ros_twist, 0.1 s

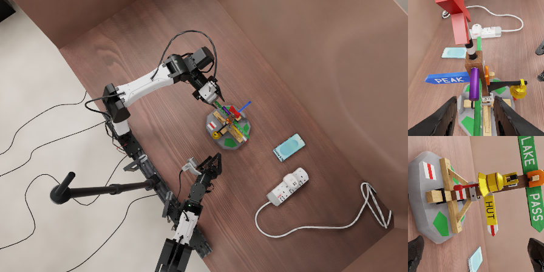R 271 -78 136, 85 48 -22, 32 -16 93, 96. L 397 74 287, 20 -83 -51, -98 -13 -18, 35. Camera 181 -132 1406, 8 12 -99, 81 -58 0

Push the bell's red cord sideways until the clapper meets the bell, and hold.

right_twist: {linear: {x: 0.000, y: 0.000, z: 0.000}, angular: {x: 0.00, y: 0.00, z: 0.00}}
right_gripper: {position: 0.096}
left_twist: {linear: {x: -0.001, y: 0.079, z: 0.005}, angular: {x: -0.01, y: 0.12, z: 0.02}}
left_gripper: {position: 0.078}
